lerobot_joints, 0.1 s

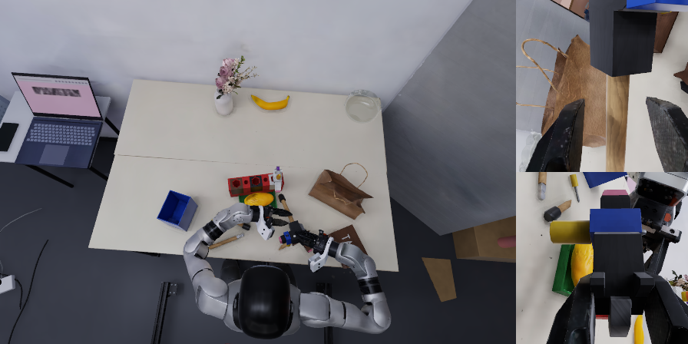R joints 10 -74 -9 -21 6 -47 34, 206 -107 185, 33 89 -32, 41 17 89, 26. L joints -51 38 -45 3 -4 -25 -41, 262 -70 159, 2 -96 -27, -54 21 -81, 38. Camera 66 27 1124, 35 2 -93, 8 -100 1
{"right_j1.pos": 10.1, "right_j2.pos": -74.2, "right_j3.pos": -8.7, "right_j4.pos": -20.5, "right_j5.pos": 6.5, "right_j6.pos": -47.2, "right_j7.pos": 34.1, "right_grip.pos": 30, "left_j1.pos": -51.4, "left_j2.pos": 37.9, "left_j3.pos": -44.6, "left_j4.pos": 3.1, "left_j5.pos": -4.2, "left_j6.pos": -25.4, "left_j7.pos": -40.9, "left_grip.pos": 45}

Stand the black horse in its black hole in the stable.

{"right_j1.pos": 10.1, "right_j2.pos": -74.2, "right_j3.pos": -8.7, "right_j4.pos": -20.5, "right_j5.pos": 6.4, "right_j6.pos": -47.2, "right_j7.pos": 34.1, "right_grip.pos": 0, "left_j1.pos": -52.5, "left_j2.pos": 35.2, "left_j3.pos": -45.9, "left_j4.pos": 3.9, "left_j5.pos": -1.9, "left_j6.pos": -23.8, "left_j7.pos": -39.6, "left_grip.pos": 47}
